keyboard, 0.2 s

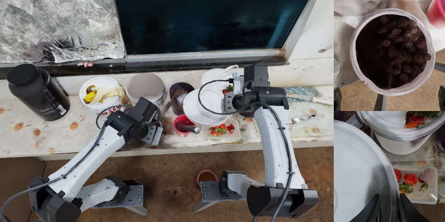R 235 581 402, -11 85 51, 99 10 5, 20. L -91 670 327, 11 92 37, 95 1 -31, 98. Camera 836, -1 84 54, 100 1 0

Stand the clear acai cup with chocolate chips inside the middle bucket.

R> x20 L> d6 f14 w11
